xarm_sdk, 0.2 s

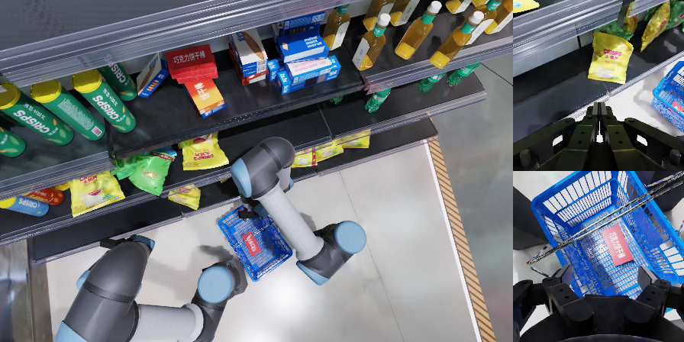R 249 40 344, -40 1 -92, 25 96 -9, 78. L 284 569 629, 53 -31 -78, -50 -87 0, 1. Camera 0 104 1894, 31 -10 -95, -31 -95 0
right.set_servo_cartesian([248.9, 39.6, 344.5, -174.1, -23.0, 163.3])
right.set_gripper_position(779)
left.set_servo_cartesian([284.3, 569.3, 629.4, 179.7, -38.3, -29.9])
left.set_gripper_position(11)

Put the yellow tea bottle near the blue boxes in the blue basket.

right.set_servo_cartesian([249.4, 10.2, 403.4, -174.8, -24.2, 156.0])
right.set_gripper_position(780)
left.set_servo_cartesian([284.4, 569.5, 629.4, 179.7, -38.3, -29.9])
left.set_gripper_position(3)
